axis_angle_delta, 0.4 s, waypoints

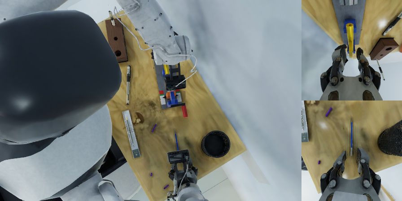R 245 -250 18, 24 60 -76, 93 -37 0, 31. L 382 93 89, 7 20 -98, -93 37 1, 28. Camera 155 -197 1359, 8 14 -99, 86 -51 0

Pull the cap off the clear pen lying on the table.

right position: 0.1 3.9 3.9; rotation: -0.90 0.37 -0.22 4.8; gripper: 3.2
left position: -0.2 1.2 4.7; rotation: -0.96 0.01 0.29 11.3
